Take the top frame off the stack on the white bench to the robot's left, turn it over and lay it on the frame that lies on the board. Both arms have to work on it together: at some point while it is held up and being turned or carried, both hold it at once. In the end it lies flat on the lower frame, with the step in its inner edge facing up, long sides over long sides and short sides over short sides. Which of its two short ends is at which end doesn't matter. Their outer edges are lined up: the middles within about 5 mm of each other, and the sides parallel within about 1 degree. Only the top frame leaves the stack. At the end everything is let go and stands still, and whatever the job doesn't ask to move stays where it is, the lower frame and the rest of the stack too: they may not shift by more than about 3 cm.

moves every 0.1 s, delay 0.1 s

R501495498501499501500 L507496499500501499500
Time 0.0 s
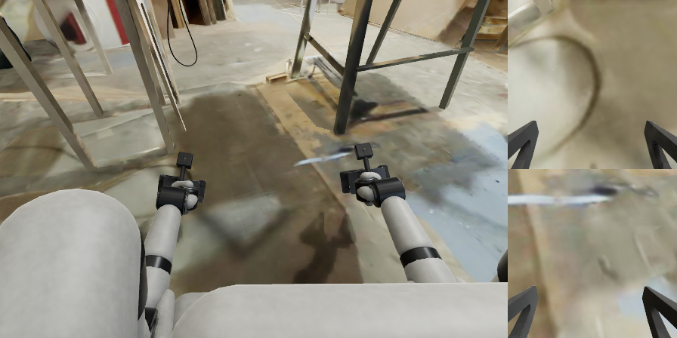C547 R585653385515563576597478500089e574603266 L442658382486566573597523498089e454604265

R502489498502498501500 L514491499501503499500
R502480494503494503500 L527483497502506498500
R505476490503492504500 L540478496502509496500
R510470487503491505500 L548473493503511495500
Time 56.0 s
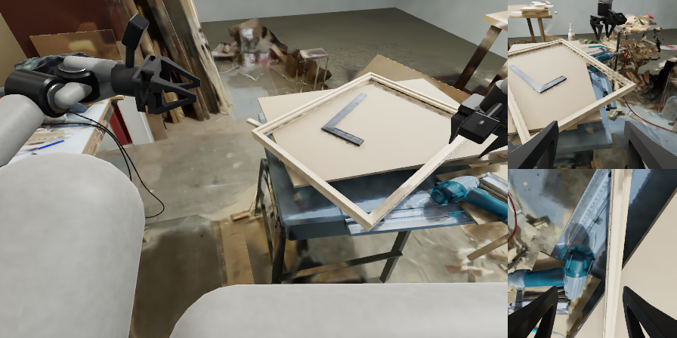C547 R613592348500600501440500580055e617521262 L473560359598518501501499400055e411556268

hold
hold
hold
hold
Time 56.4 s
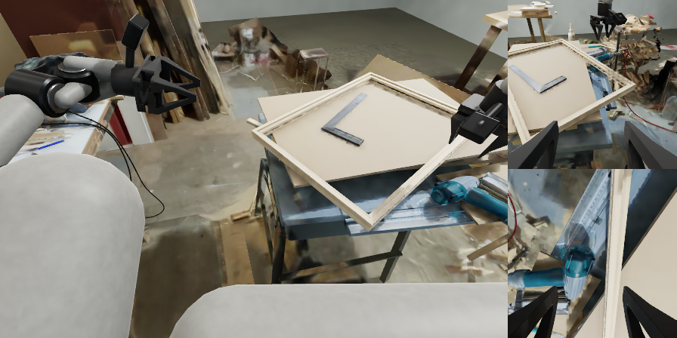C547 R613592348500600501440500580055e617521262 L473560359598518501501499400055e411556268

hold
hold
hold
hold
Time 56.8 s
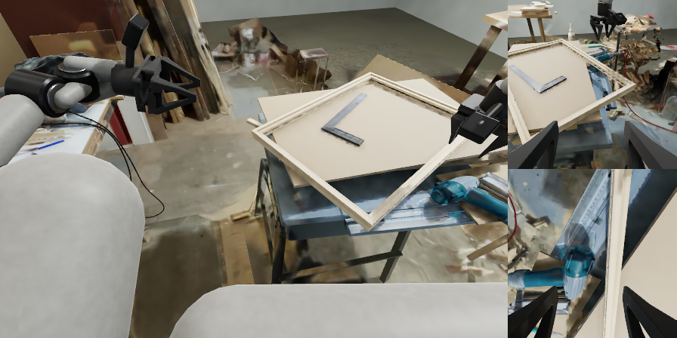C547 R613592348500600501440500580055e617521262 L473560359598518501501499400055e411556268

done
